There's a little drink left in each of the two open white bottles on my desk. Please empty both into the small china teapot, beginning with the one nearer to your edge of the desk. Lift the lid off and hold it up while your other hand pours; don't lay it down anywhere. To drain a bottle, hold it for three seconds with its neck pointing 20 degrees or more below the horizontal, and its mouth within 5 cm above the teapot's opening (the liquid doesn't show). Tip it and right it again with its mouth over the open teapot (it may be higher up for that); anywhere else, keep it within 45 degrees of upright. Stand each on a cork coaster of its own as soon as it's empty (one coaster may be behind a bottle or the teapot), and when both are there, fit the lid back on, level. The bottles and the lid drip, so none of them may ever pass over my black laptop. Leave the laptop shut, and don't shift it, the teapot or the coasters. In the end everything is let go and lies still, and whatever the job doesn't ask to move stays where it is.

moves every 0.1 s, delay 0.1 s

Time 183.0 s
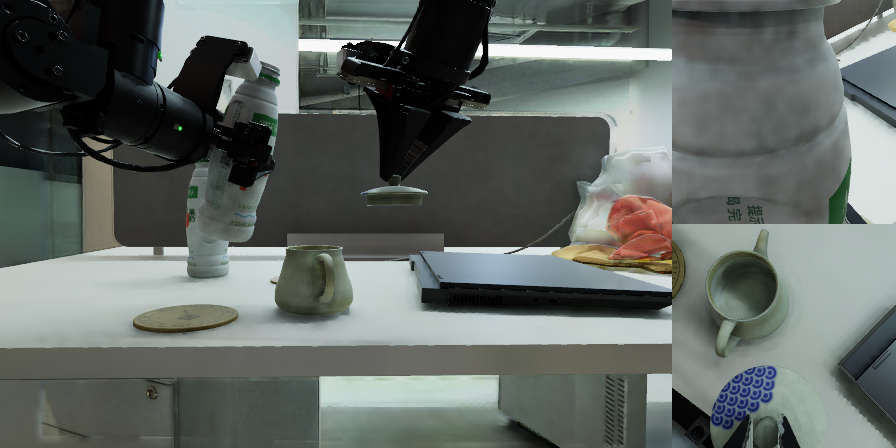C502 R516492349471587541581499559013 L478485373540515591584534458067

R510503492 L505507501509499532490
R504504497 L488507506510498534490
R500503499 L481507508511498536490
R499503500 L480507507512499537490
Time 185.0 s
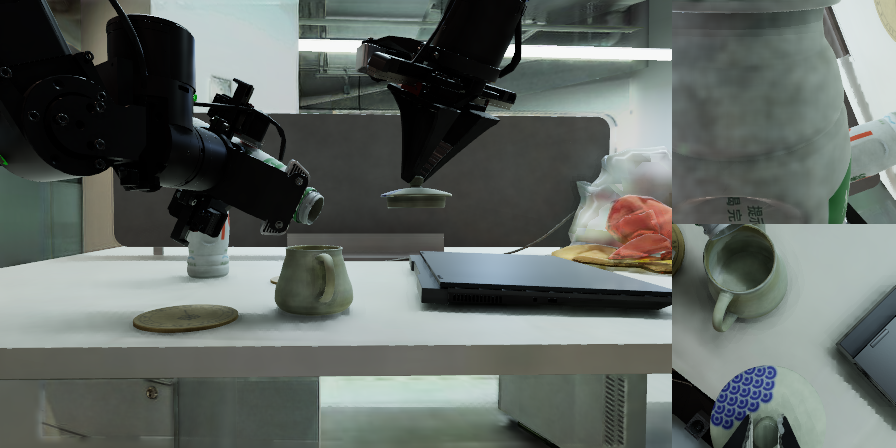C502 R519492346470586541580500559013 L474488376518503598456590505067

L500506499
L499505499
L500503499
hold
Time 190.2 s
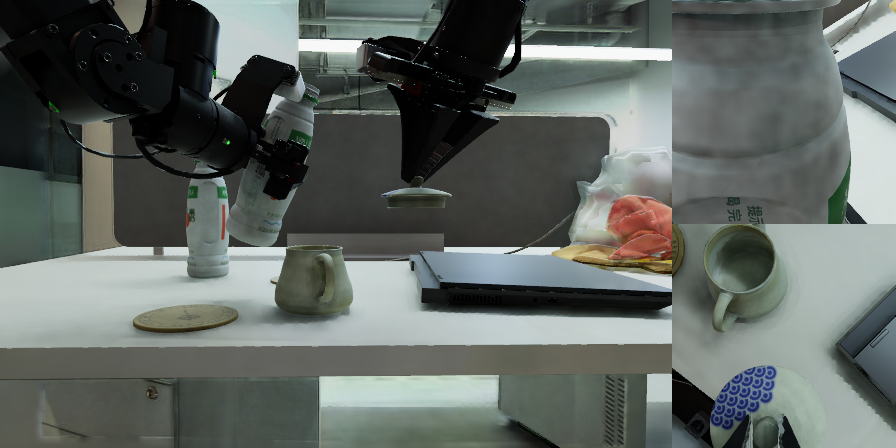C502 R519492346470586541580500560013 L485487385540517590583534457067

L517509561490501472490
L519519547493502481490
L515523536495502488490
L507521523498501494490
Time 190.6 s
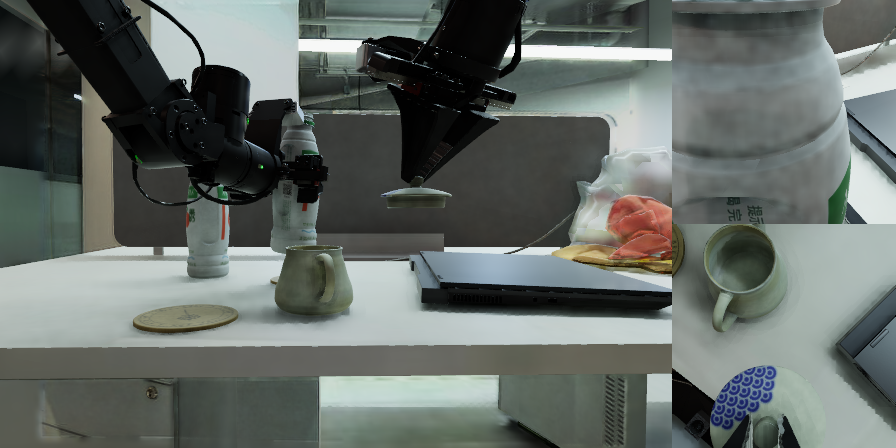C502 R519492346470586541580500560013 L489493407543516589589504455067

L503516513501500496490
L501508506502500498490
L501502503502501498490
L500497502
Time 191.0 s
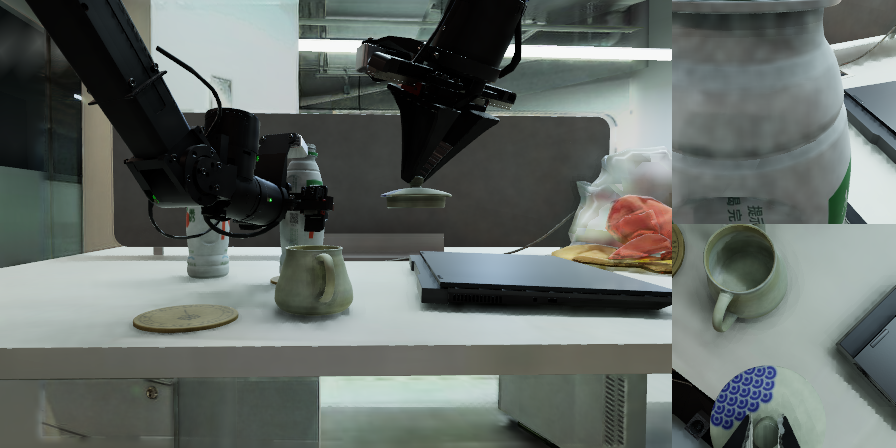C502 R519492346470586541580500560013 L491502411544516588590500456067

L500496502
L500496501501500499522
L500496501501500499522
L501496501501500499519
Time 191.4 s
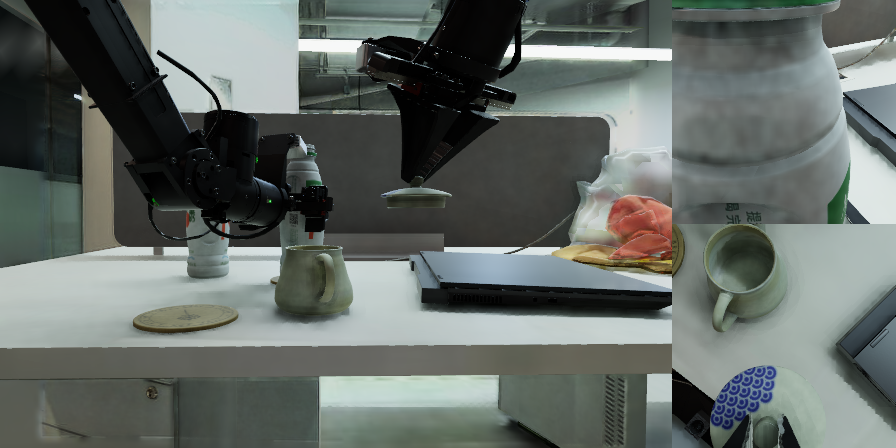C502 R519492346470586541580500560013 L491501412544514589590500455077

hold
L500503500
L500504499
L500503499
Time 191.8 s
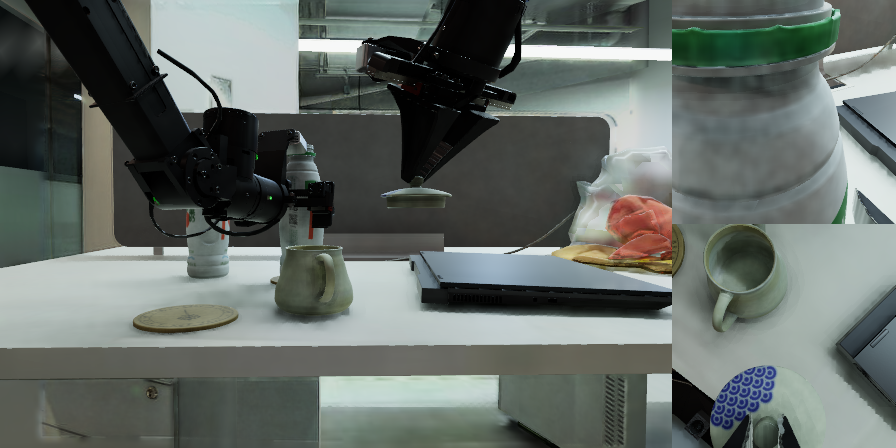C502 R519492346470586541580500560013 L491500412544513589590500456087

L496503493
L491503486
L476499474
L462494467
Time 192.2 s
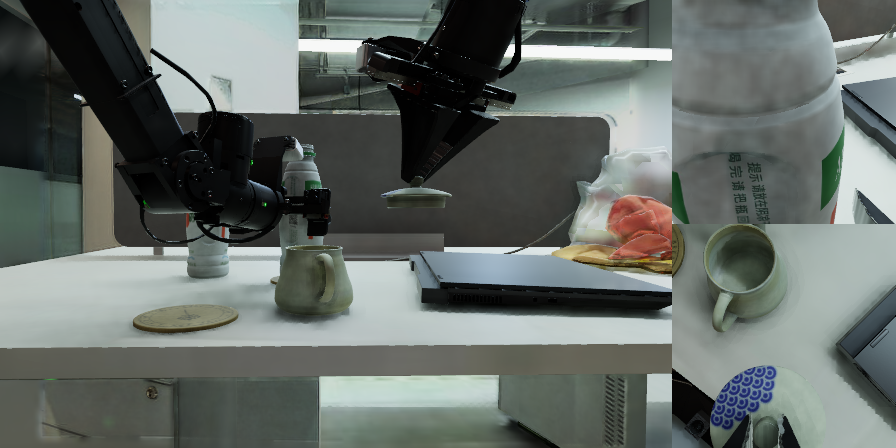C502 R519492346470586541580500560013 L488503407544516588589500455087

L447493472503496499500
L439495479503492499500
L437497492504487499500
L438497503505485499500
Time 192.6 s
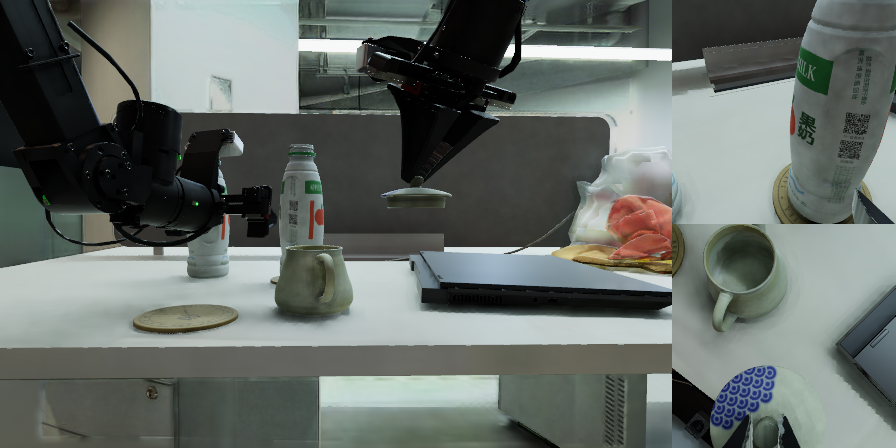C502 R519492346470586541580500560013 L468503398537515592593499462087

L449497512504485499500
L459497516504486499500
L475499514503490500500
L484501511501493500500
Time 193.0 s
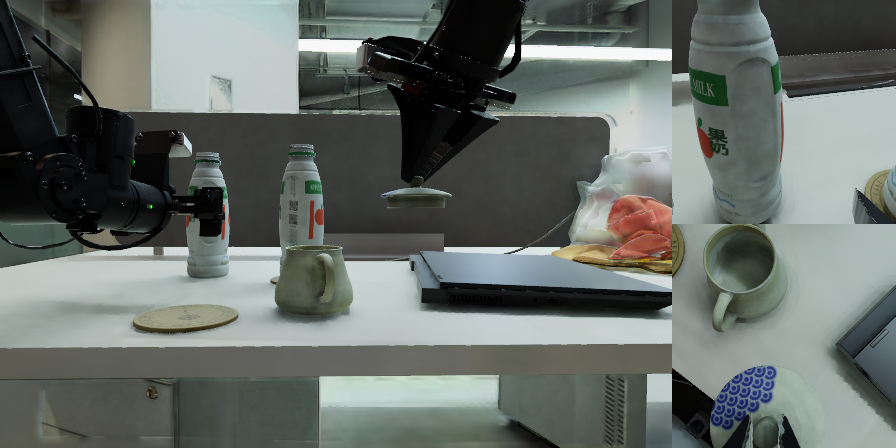C502 R519492346470586541580500560013 L450502402521510597598500479087

L493499506501497500500
L496501502
L498503500
L499502500
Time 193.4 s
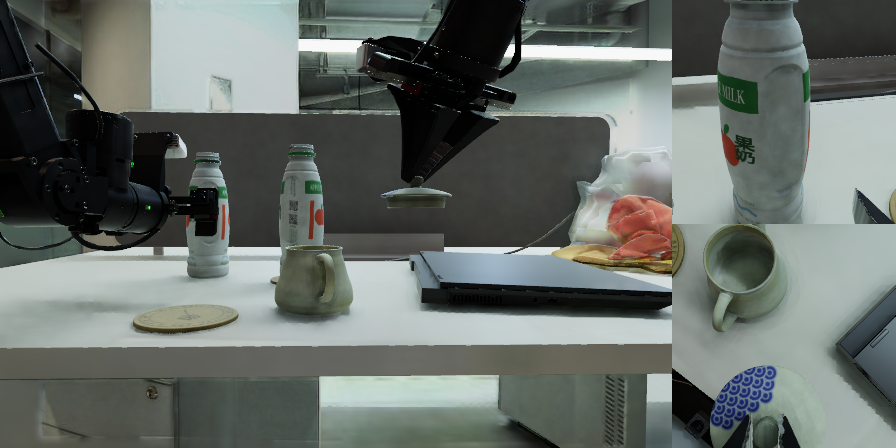C502 R519492346470586541580500560013 L447502404517509598599500483087

hold
hold
hold
hold
hold
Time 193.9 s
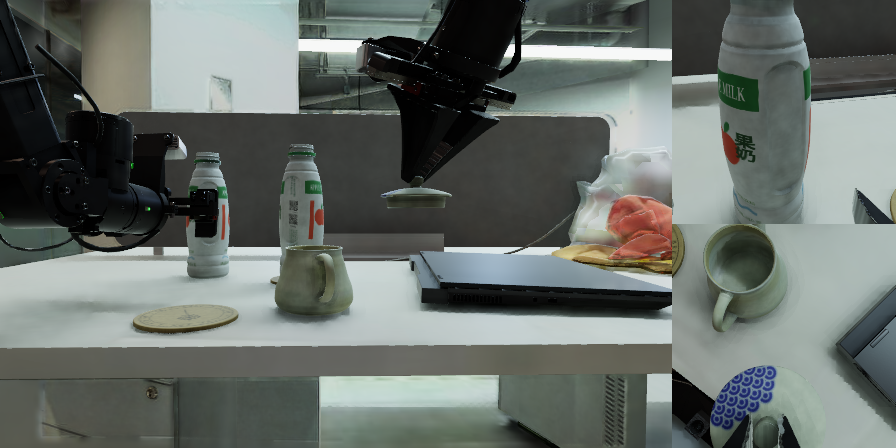C502 R519492346470586541580500560013 L447502404517509598599500483087

L500501507
L501502513
L503503527
L505503537
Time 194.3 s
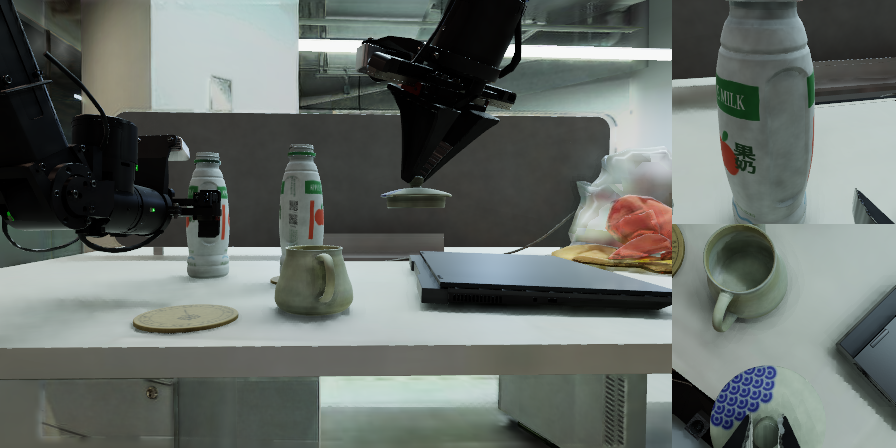C502 R519492346470586541580500560013 L448502408517508598599500483087

L506503537
L505503532
L504502522
L503502514
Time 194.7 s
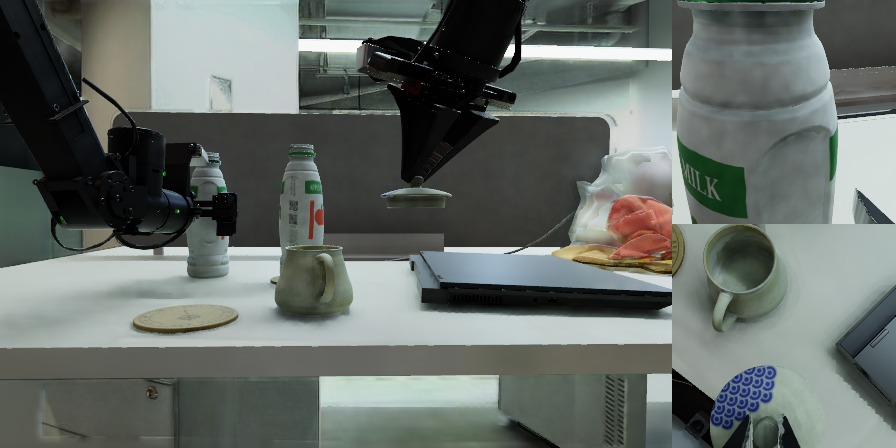C502 R519492346470586541580500560013 L450502421516508598599500483087

L501502507499500500460
L501501503499500500460
L500501501499500500460
L500500500499500500460
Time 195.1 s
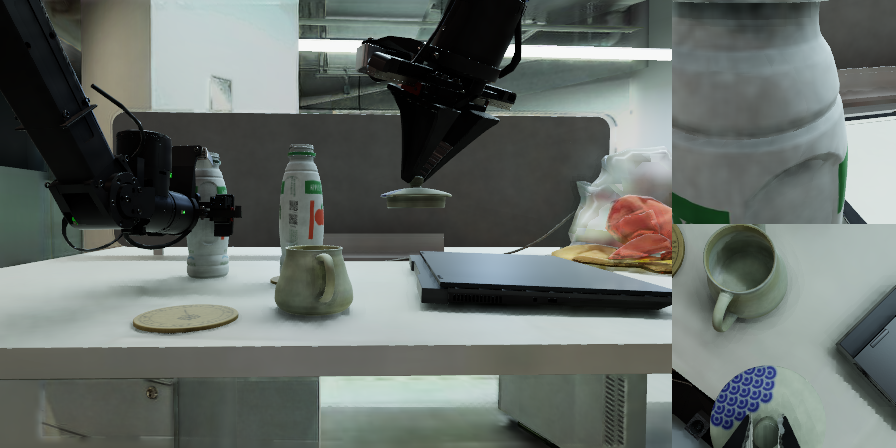C502 R519492346470586541580500560013 L450503424517509598599500483066

L500501500500500500460
L500501500500500500460
L500490500
L500480500
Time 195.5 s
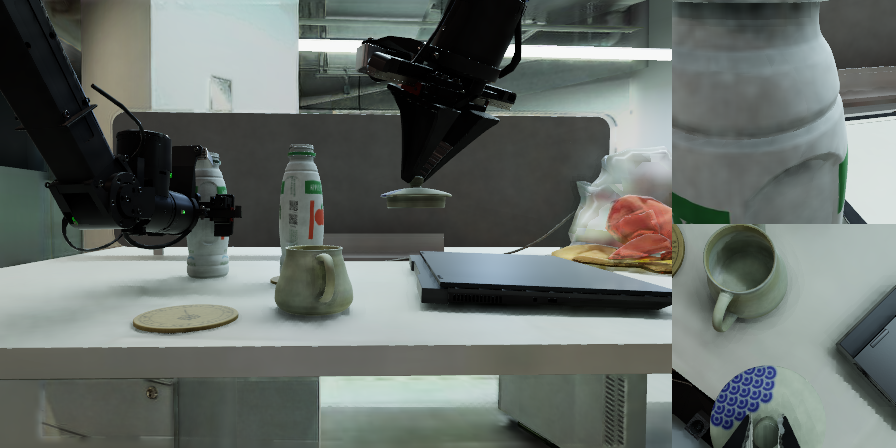C502 R519492346470586541580500560013 L450503424517509598599500483067

L500463500
L500446500
L501445501505500499490
L501457501505500499490
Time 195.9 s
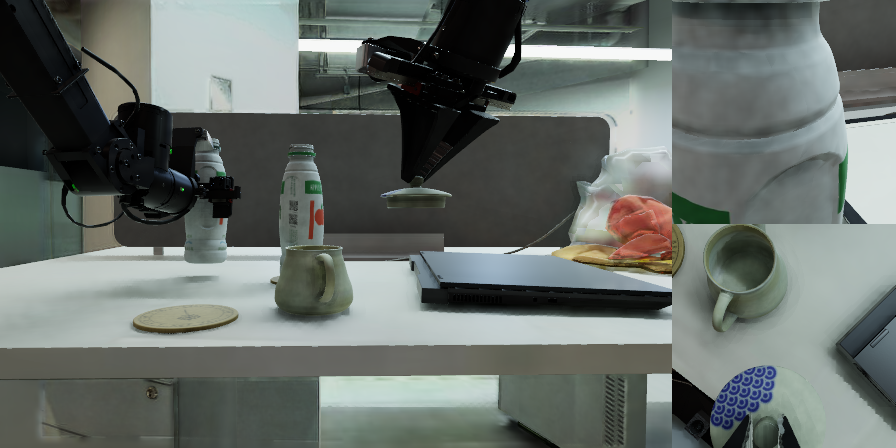C502 R519492346470586541580500560013 L450492424516512598599500484067

L502478500
L502486499
L502483500504500499490
L501482500505500499490
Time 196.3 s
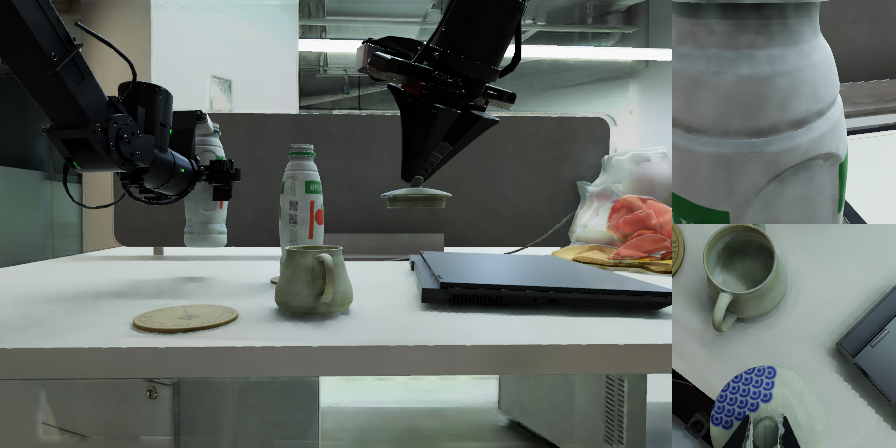C502 R519492346470586541580500560013 L450491424516514598599500484067

L501481500505500499490
L501481500505500499490
L501484500505501499490
L501490501503500500490
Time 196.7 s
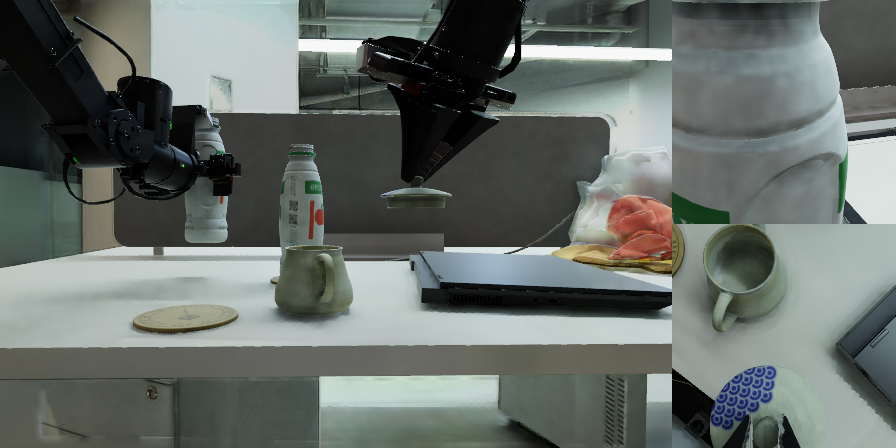C502 R519492346470586541580500560013 L450488424516511598599500484067

L501495501
L501498500
hold
hold
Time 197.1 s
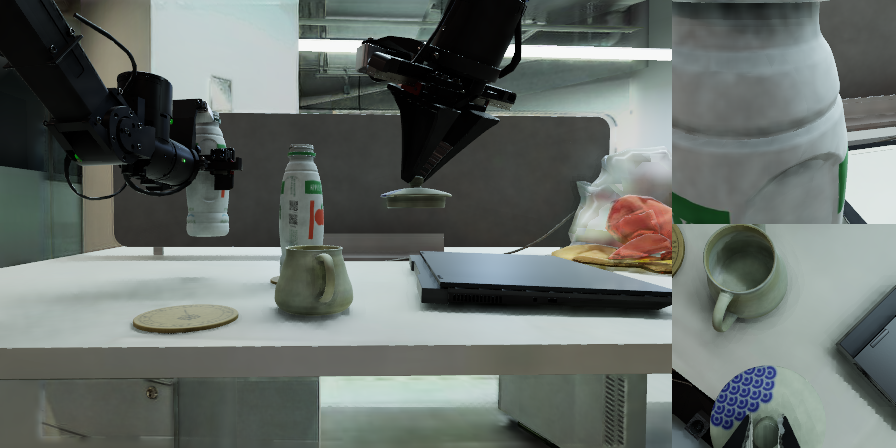C502 R519492346470586541580500560013 L450486424516510598599500484067

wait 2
L505501493500501500490
L510501487
L523500471501503502490
L533500459502504504490
L541499448503505508490
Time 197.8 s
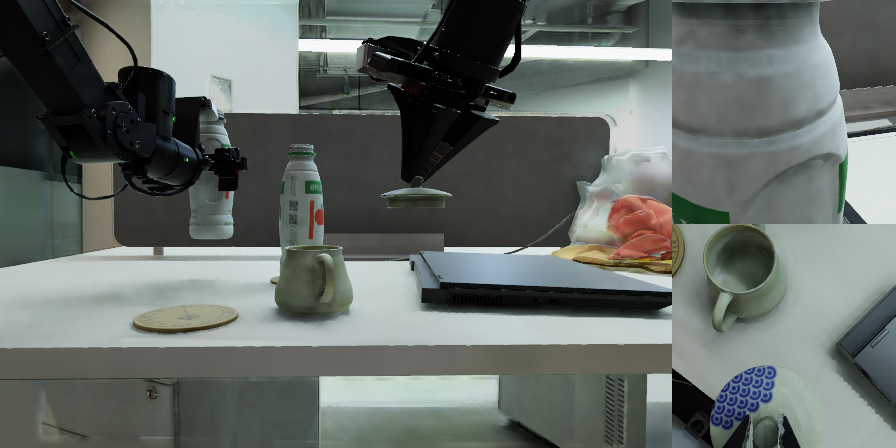C502 R519492346470586541580500560013 L456487416518511598598501482067

L542498443505505511490
L539499441505504515490
L537499441506503518490
L534500441507503523490
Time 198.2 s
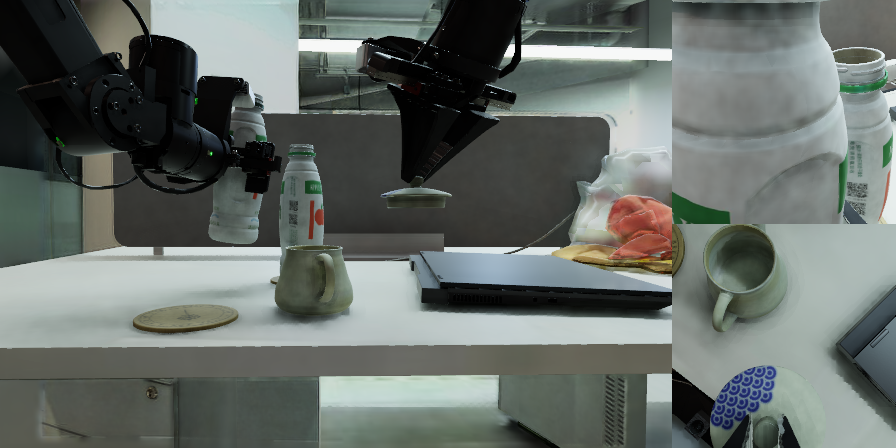C502 R519492346470586541580500560013 L474486391524510597595519474067

L531501442508503527490
L518502458508501528490
L506502472508500529490
L488503490509498532490
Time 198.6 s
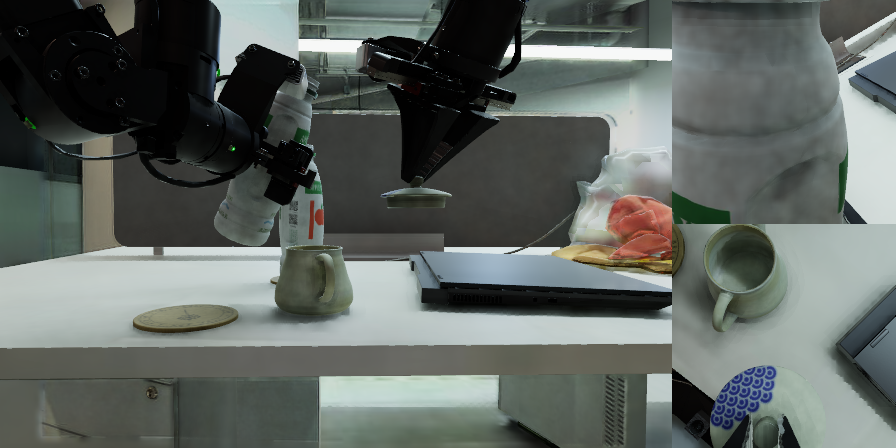C502 R519492346470586541580500560013 L483486374527508596584547472067

L480504501510498535490
L479505506511499537490
L481505506511500539490
L486507504511501539490
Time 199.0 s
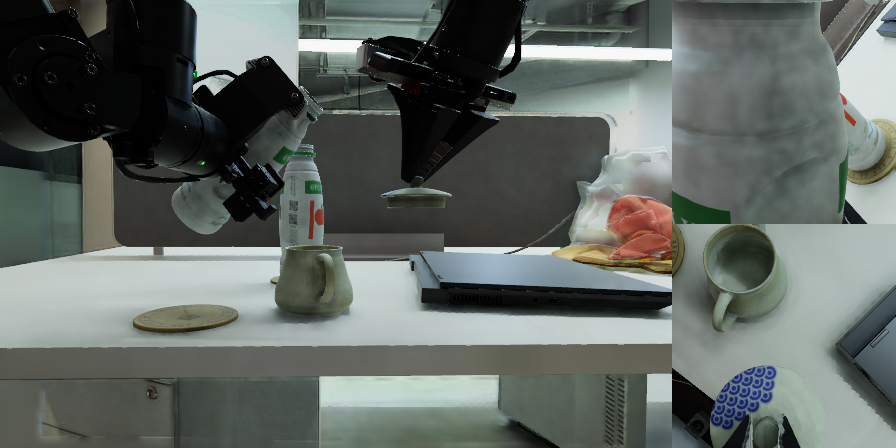C502 R519492346470586541580500560013 L476486373521506598558580483067

L489509503511501539490
L494510502511501539490
L497509502511500539490
L501508500511500539490
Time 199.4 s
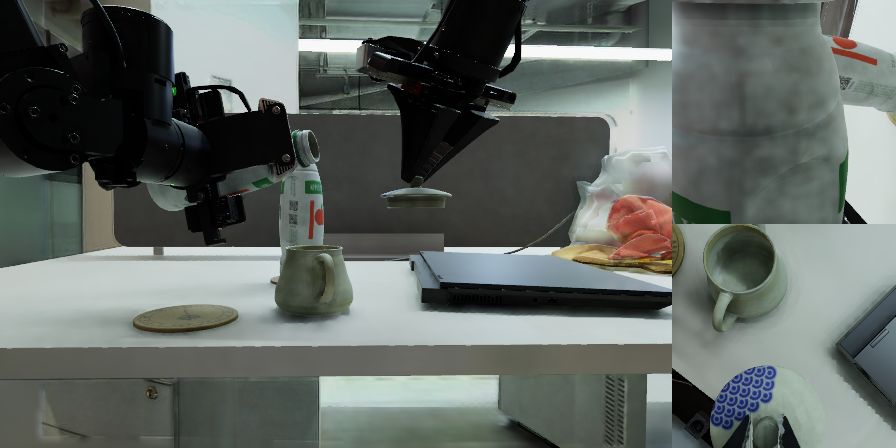C502 R519492346470586541580500560013 L472488375520501598514599496067

L503508499510500538490
L505506498509500533490
L507506498507500528490
L505506498505500519490
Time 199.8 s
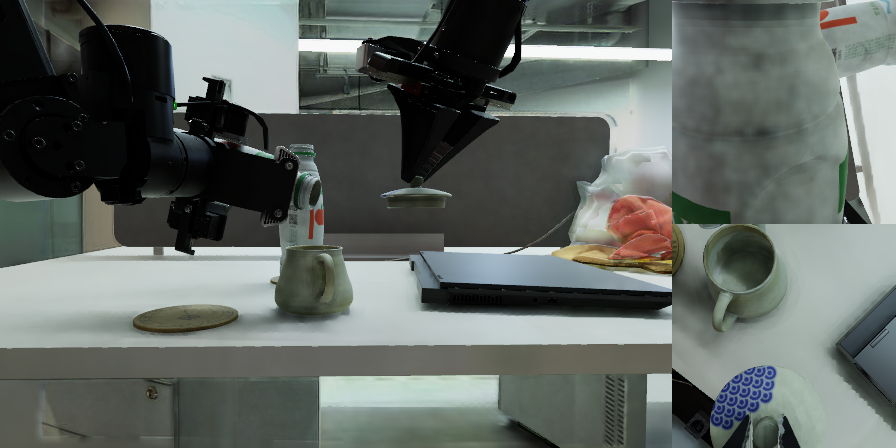C502 R519492346470586541580500560013 L473488374521497598469594510067

L504506499503500513490
L502505499501500507490
L501506500500500504490
L500506500
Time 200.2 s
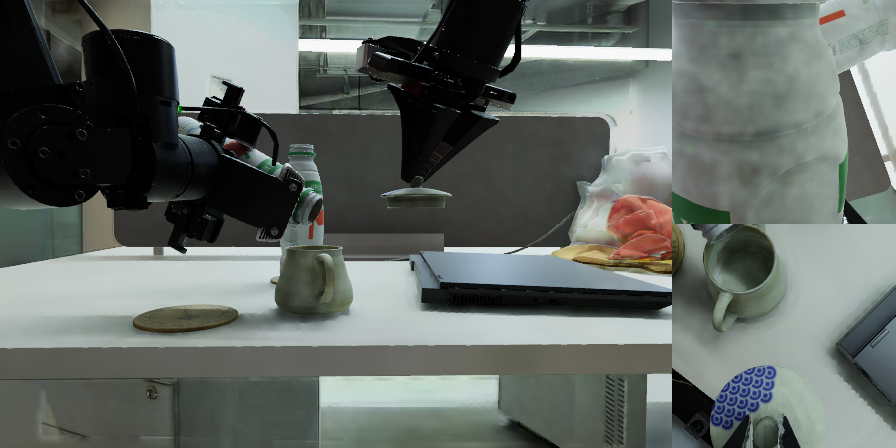C502 R519492346470586541580500560013 L474488374521496598459590513067

L500506500
L500506500
L500506500
L500505500
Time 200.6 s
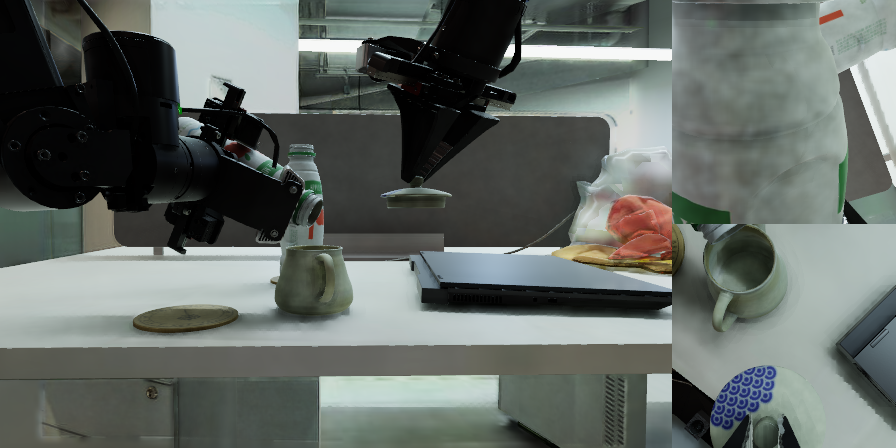C502 R519492346470586541580500560013 L474489374521496598458590513067

L500503500
hold
hold
hold
hold
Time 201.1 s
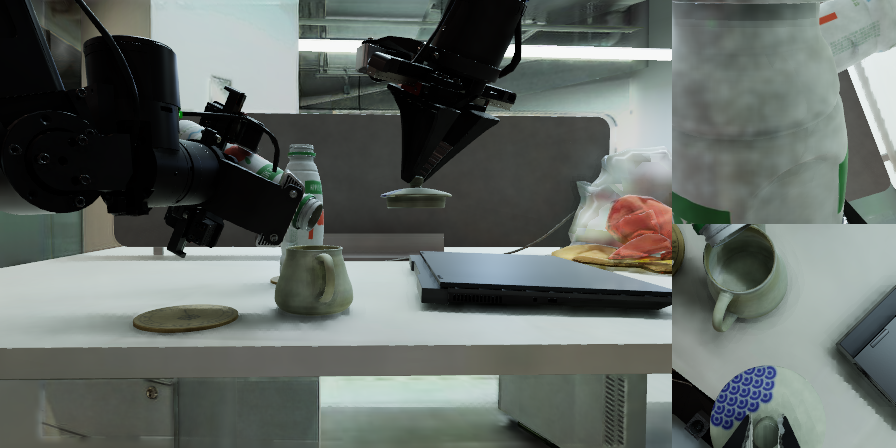C502 R519492346470586541580500560013 L474490374521496598458590513067

hold
hold
hold
hold
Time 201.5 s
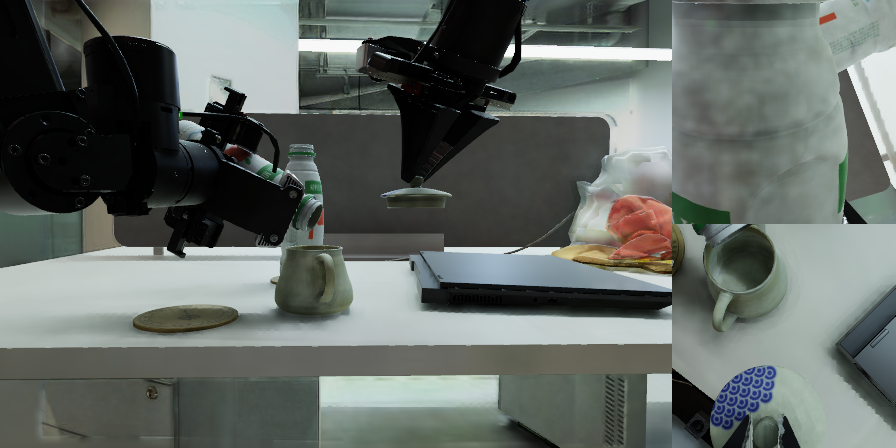C502 R519492346470586541580500560013 L474490374521496598458590512067

hold
hold
hold
hold
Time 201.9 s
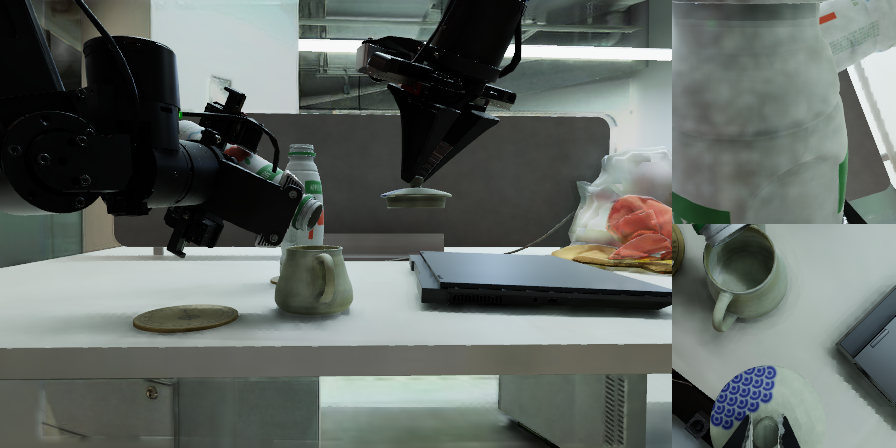C502 R519492346470586541580500560013 L474490374521496598458590512067

hold
hold
hold
hold
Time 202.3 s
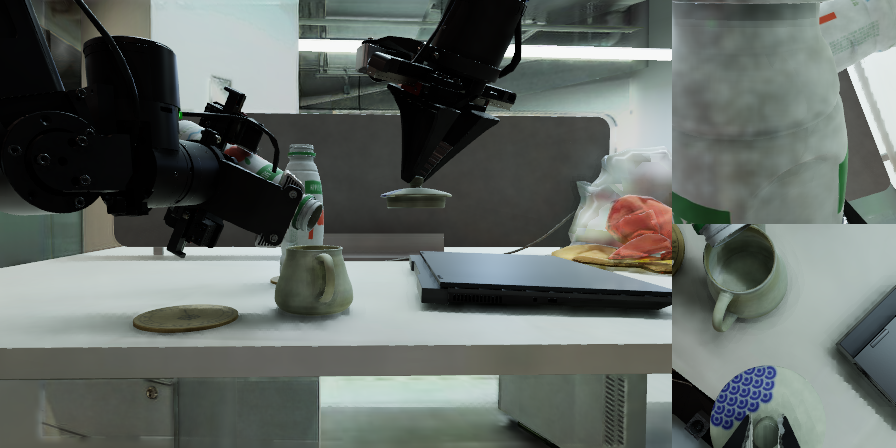C502 R519492346470586541580500560013 L474490374521496598458590512067

hold
hold
hold
hold
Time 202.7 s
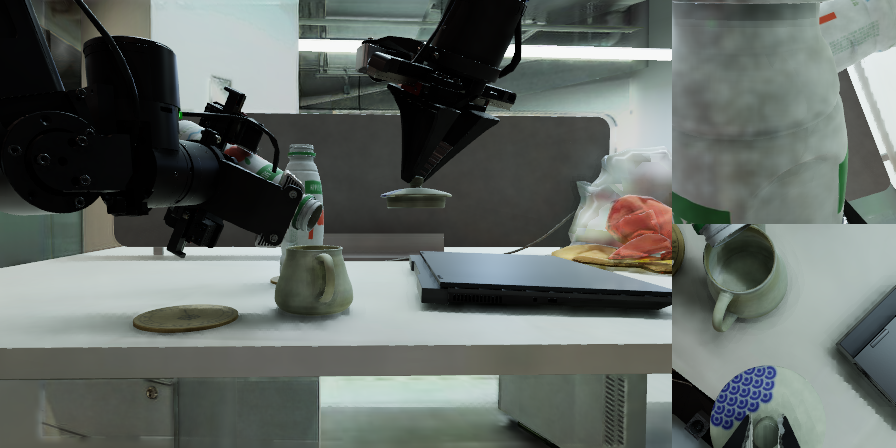C502 R519492346470586541580500560013 L474490374521496598458590512067

hold
hold
hold
hold
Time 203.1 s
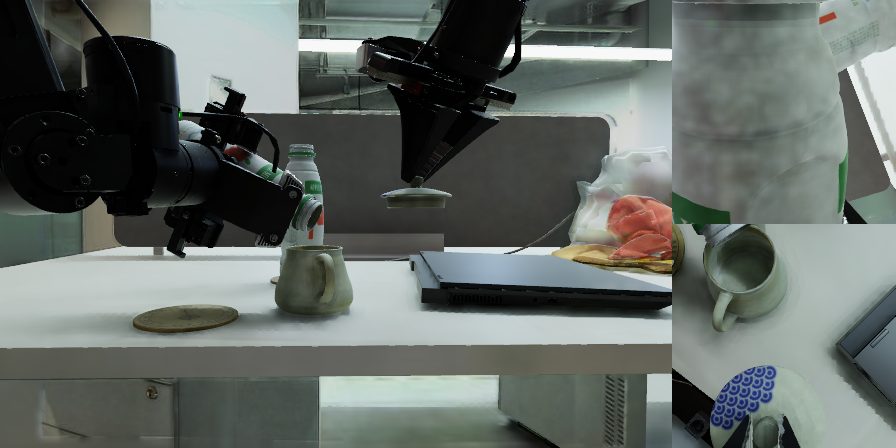C502 R519492346470586541580500560013 L474490374521496598458590512067

hold
hold
hold
hold
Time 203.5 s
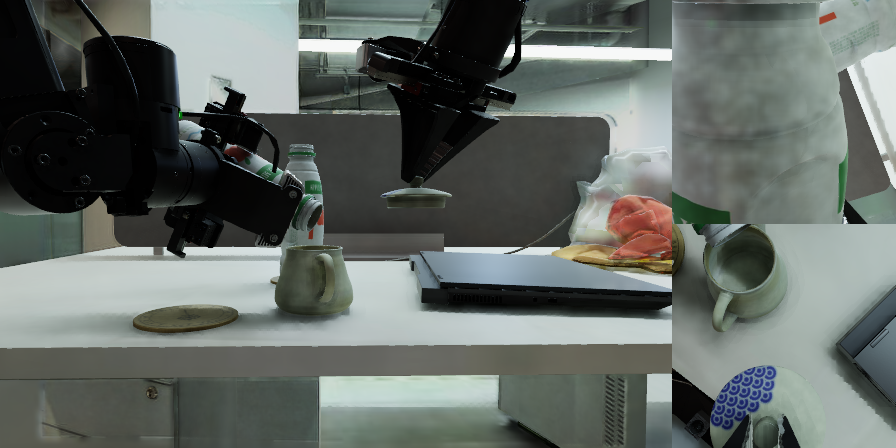C502 R519492346470586541580500560013 L474490374521496598458590512067

hold
L498500500499500496490
L497500501497500492490
L495499501494500482490
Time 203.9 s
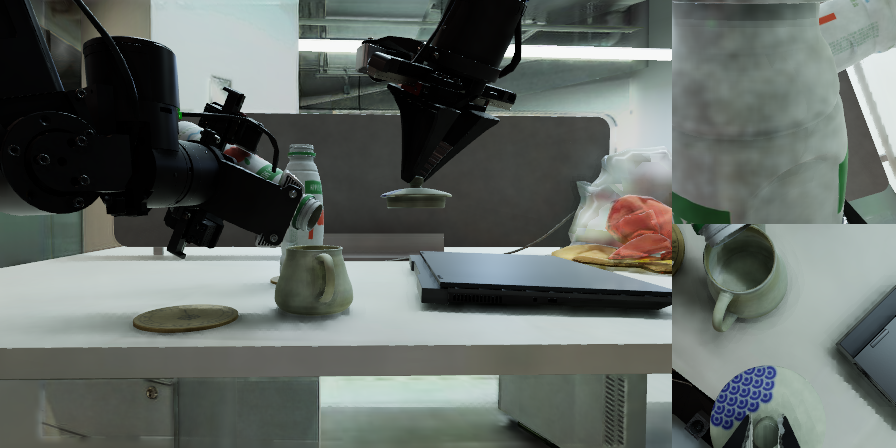C502 R519492346470586541580500560013 L474490374521497598460591512067

L494498502492501474490
L495496501490501466490
L497496501489501463490
L502495500488500461490
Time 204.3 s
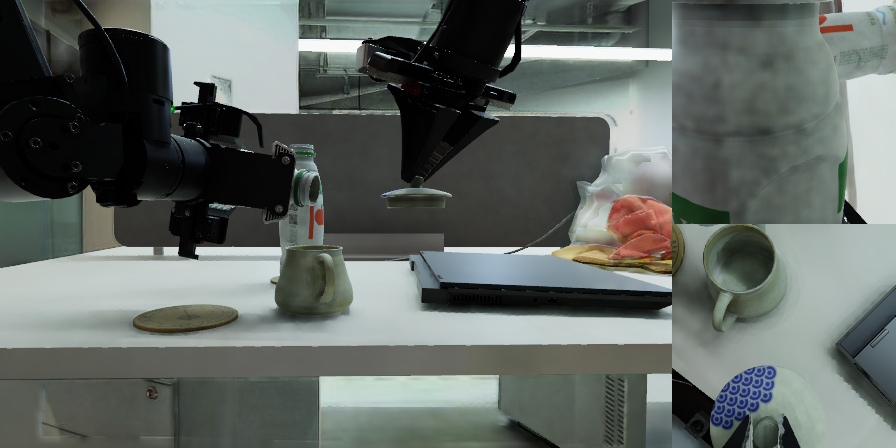C502 R519492346470586541580500560013 L472490375521500598490599502067

L505495499488500461490
L509494497488500461490
L511494497488500461490
L515495496488500461490
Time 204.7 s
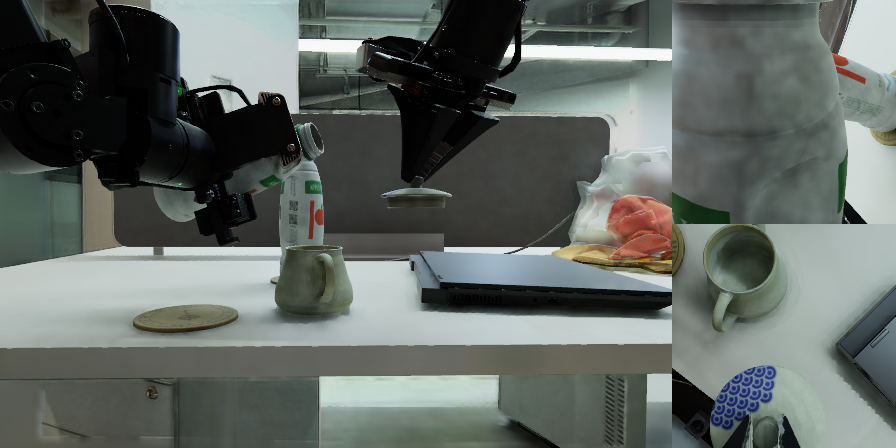C502 R519492346470586541580500560013 L474488374522505597536593487067

L518496495488499461490
L517497493489499462490
L513497492489498463490
L494498488490496463490
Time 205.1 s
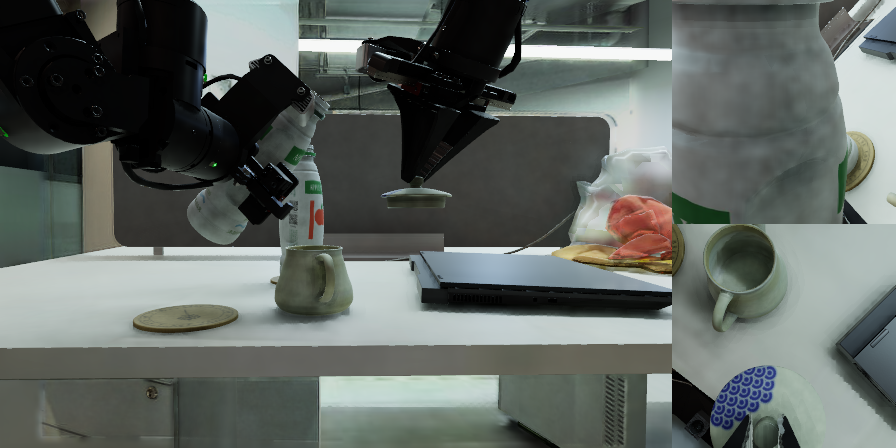C502 R519492346470586541580500560013 L481488371526508596572564475067

L478498484491495463490
L469503478492492464490
L469505475493489464490
L475515473494488471490
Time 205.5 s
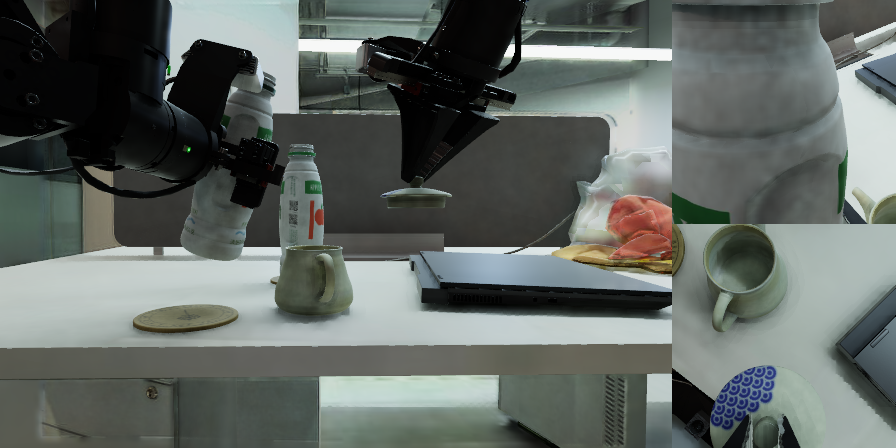C502 R519492346470586541580500560013 L474489364522509597594525476067

L480523473496487478490
R493500505 L485525482498491487490
R486500510 L489522491500494493490
R470501521 L493514498501496497490
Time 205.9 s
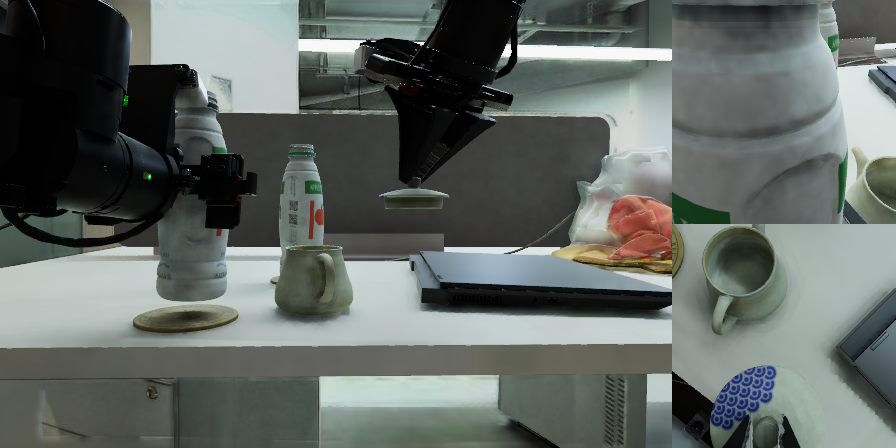C502 R518492347470586540580500560013 L467498356513511599599502487067

R457502529501500500490 L496510500501497498490
R457507528 L498504500
R465509523502501500490 L498501500
R478507516 L498501500500499500522
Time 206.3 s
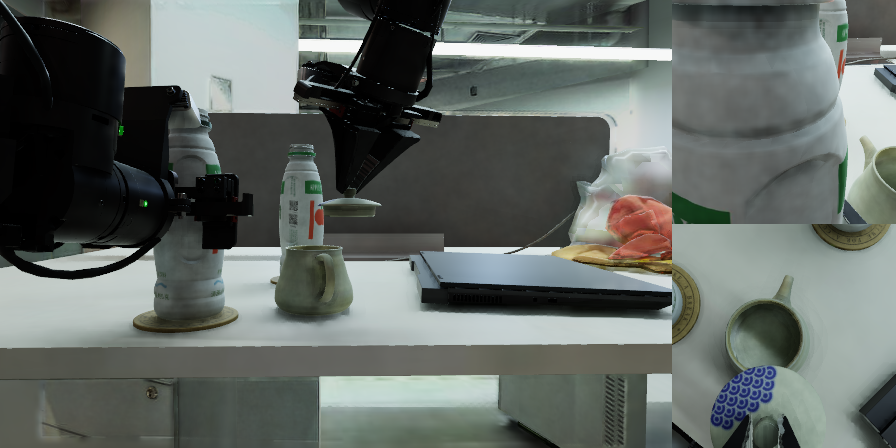C502 R503495357469586540579500561013 L466501355511510599599500489067

R485504512 L498501500500499500522
R493500507 L498501500500499500519
R497499503 L498506499498499502500
R499498501 L498506499498499502500
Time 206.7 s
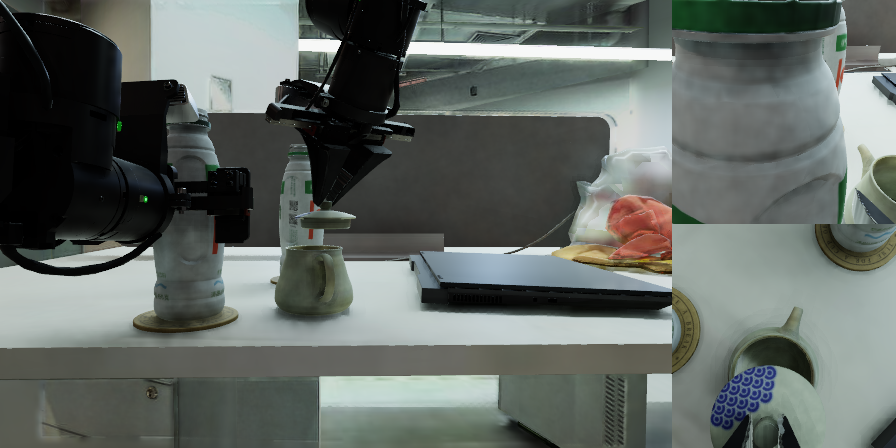C502 R498497360470586541580499560013 L466500355511508599599498489087

R499498501 L498505499
R499498501 L499504500
R499498501 L500502500
R499498501
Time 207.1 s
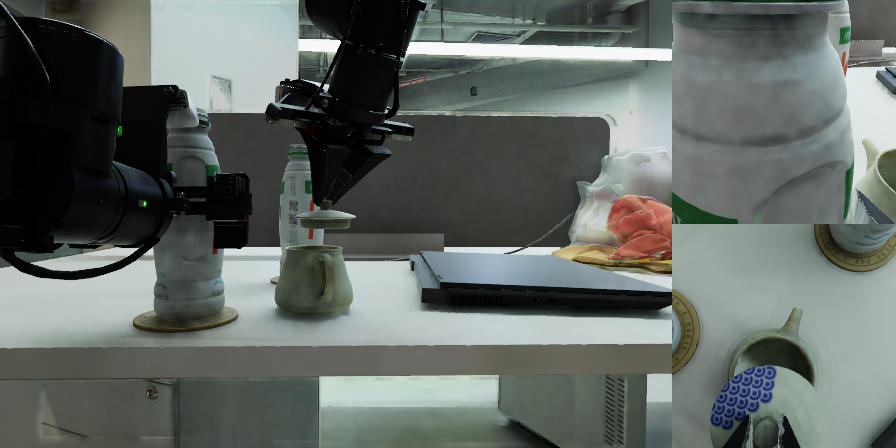C502 R498497360470586542580499560013 L466501355510509599599500489087

hold
hold
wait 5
R496501505 L499499493
R493501509 L499499487
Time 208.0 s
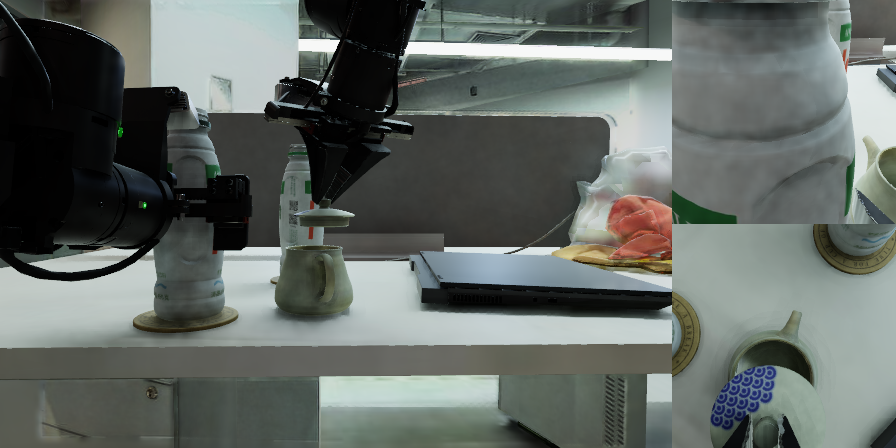C502 R498497361470585542580499560013 L466501355510510599599500490087

R493508509 L498495474
R495514507498500498490 L497490464
R497516504 L496486465
R499515502 L495487472
